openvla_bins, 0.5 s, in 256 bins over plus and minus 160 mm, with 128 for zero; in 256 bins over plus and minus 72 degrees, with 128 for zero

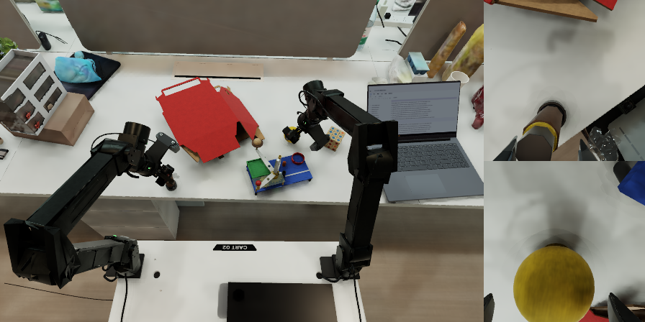R 189 -105 1027, -24 28 93, -73 58 -36, 78. L -235 34 873, 24 21 95, 80 51 -32, 42. Camera 869, 2 -53 -85

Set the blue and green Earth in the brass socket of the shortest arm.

202 131 92 114 138 146 130 79 92 108 130 113 104 96
